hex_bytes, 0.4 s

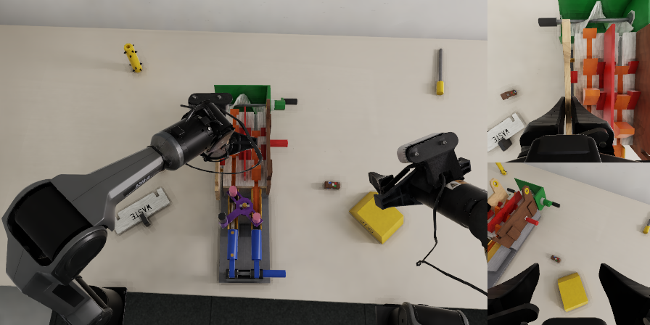R 263 625 242, -24 75 62, 93 0 37, 80. L -60 726 330, -2 96 27, 100 2 0, 7. Camera 840, -1 93 38, 100 1 0

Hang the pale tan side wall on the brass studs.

8008008008008008002547FE84580183D81F807FFF
